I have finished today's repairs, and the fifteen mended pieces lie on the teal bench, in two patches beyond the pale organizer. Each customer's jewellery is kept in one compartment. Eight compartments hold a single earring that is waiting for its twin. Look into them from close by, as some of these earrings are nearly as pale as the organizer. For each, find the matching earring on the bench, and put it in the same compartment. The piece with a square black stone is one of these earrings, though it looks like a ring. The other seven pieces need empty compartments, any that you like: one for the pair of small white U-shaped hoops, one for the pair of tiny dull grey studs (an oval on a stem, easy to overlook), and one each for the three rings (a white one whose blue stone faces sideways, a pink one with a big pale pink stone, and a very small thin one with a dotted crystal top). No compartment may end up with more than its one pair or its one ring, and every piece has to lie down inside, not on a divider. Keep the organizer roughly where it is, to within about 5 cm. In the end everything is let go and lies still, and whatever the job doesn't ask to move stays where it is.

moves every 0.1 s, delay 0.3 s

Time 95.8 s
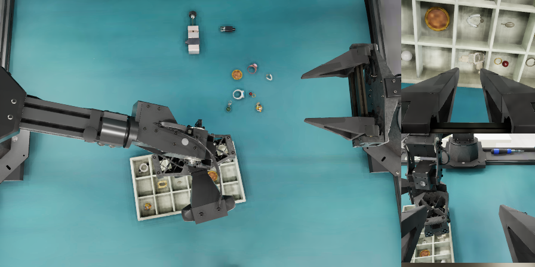C578 R538631293401512497497499600064 L493684276498600500405498469025

R484512513503503486500 L474500517500485501500
R486512513503503486500 L474501517500485501500
R484515515503503484500 L468500518500482502500
R487511512503503488500 L475501515500486502500
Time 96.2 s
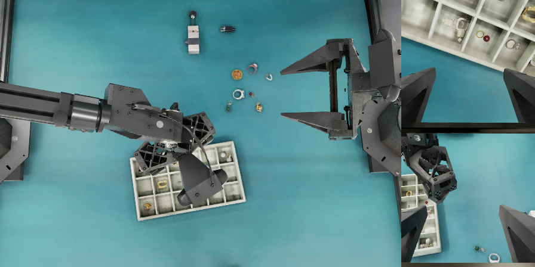C578 R531638297406534502501495600064 L484681282499600500417499445063

R488513514502502487471 L473502517500485502500
R486516516503502484471 L468502519500482502500
R490512514501503488483 L475502515500486501500
R491512514501503487500 L473502516500485501500
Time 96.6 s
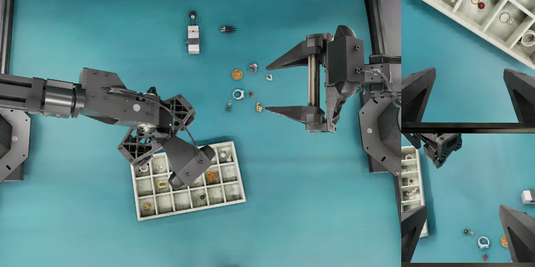C578 R526644302415552506502490600053 L475679287499600500430499429063

R490516516501502484500 L468502518500482502500
R493511514500502488500 L474504514500486502500
R494513515500502487500 L473504516500485502500
R493516517500502484500 L467504518500482503500
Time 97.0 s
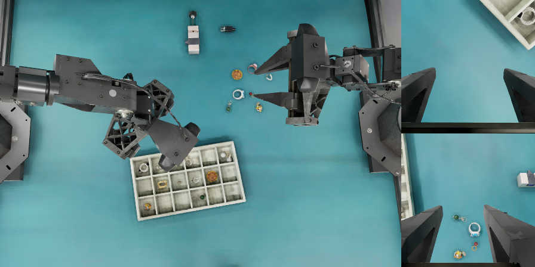C578 R523651306425566509502488599036 L467677292500600500443500417063

R495511513500501488500 L474504514500486503500
R496512514500501488500 L472504516500486503500
R496516516499501485500 L467504518499482503500
R497512513499501488500 L473505515499486503500
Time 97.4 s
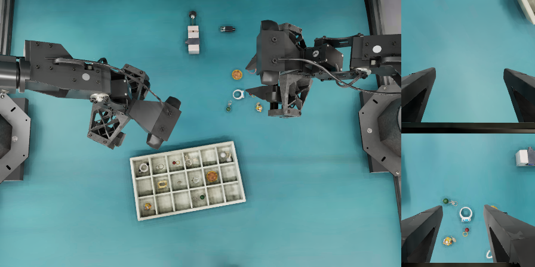C578 R521658311440579510501488599036 L458676297500600500461500408063

R498512514499501488500 L472505515499484503500
R498516516498500485500 L466505516499482503500
R499510513499500489500 L473505513499486503500
R501511515498501488500 L472505515499485503500
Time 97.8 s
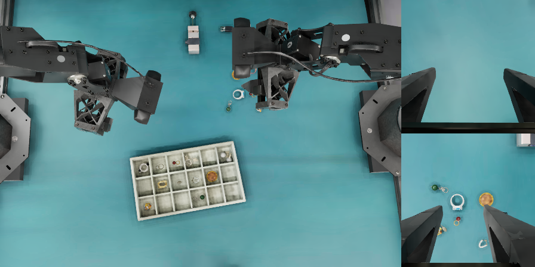C578 R520664315454589510500489599036 L450674302501600500479500402063

R501515515497500485500 L467505516499482504500
R502510512497501489500 L473505512499486504500
R504511514497501488500 L471505514499485504500
R504514515496500485500 L466505515499482504500
